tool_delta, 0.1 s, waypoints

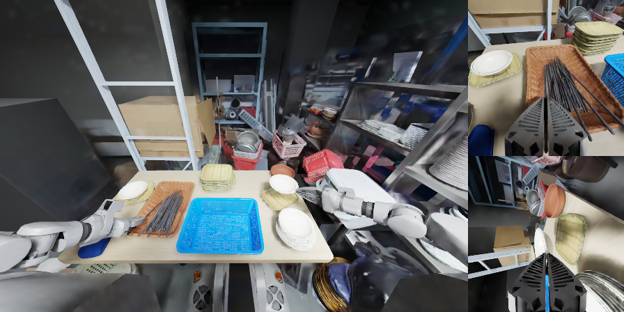R 333 518 465, -61 39 69, 24 92 -31, 2. L -448 608 365, 10 77 63, 98 1 -17, 5. Base. Camera 683, 0 55 84, 100 0 0

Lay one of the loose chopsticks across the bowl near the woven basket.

R513503518501503499498 L503501489499498500495 B500500500
